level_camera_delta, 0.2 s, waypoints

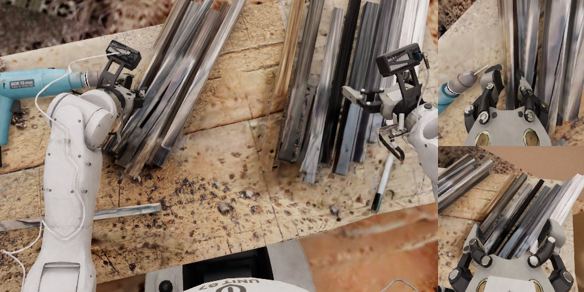R 312 740 261, -32 58 75, 92 2 38, 120. L -205 885 283, 24 82 52, 91 1 -42, 25. Camera 930, 0 99 15, 100 0 0

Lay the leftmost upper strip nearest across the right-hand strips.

L501500500500500500496
